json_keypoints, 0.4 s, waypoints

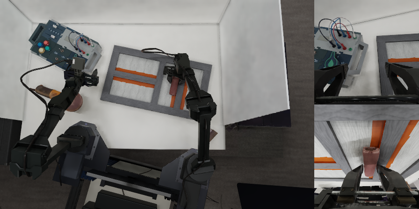R 407 -104 34, -34 1 -94, 0 -100 -1, 38. L 335 323 198, 71 5 -70, -1 -100 -8, 67. Camera 85 -73 1202, 15 3 -99, 22 -98 0
{"right": {"points": [447.3, -104.4, 146.7, 407.0, -74.3, 33.9, 406.8, -132.8, 33.6]}, "left": {"points": [249.4, 317.3, 282.7, 334.3, 279.8, 195.0, 334.8, 366.9, 201.8]}}

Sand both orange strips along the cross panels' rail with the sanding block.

{"right": {"points": [402.5, -98.9, 153.2, 361.7, -88.5, 40.3, 361.9, -108.5, 40.2]}, "left": {"points": [249.4, 317.2, 282.8, 334.5, 279.8, 195.2, 334.8, 366.9, 201.9]}}
